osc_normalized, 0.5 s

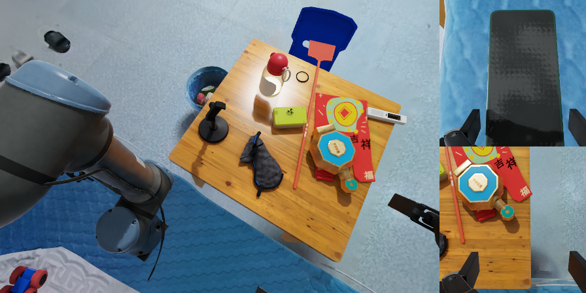R 373 -305 328, 43 0 -90, 2 -100 0, 88. L 96 524 -63, 0 -41 -91, -100 -1 0, 88. Camera 128 6 811, 31 19 -93, 52 -85 0

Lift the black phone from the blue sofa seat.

[0.000, 0.000, 0.000, 0.000, 0.000, 0.000, -1.00, -0.001, -0.009, -0.024, -0.009, -0.001, -0.012, 0.11]
